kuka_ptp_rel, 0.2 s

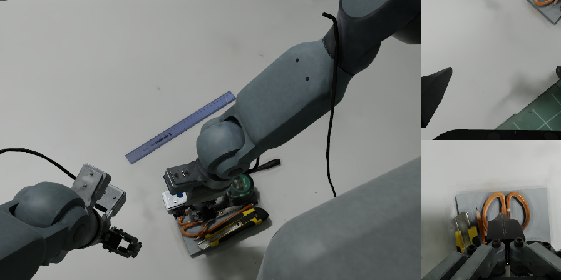R joints 5 87 -102 71 74 -29 -3, 358 82 59, 2 23 -97, 100 -9 0, 0. L joints -18 -29 101 -105 -70 31 -2, 357 240 174, 15 -21 -97, -80 -60 0, 101. Camera 2 215 1124, 42 -21 -88, -44 -90 0

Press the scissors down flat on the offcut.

R: PTP_REL {A1 -0.55, A2 0.07, A3 -0.04, A4 -0.35, A5 -0.48, A6 0.87, A7 -0.01}
L: GRIP(101.0)
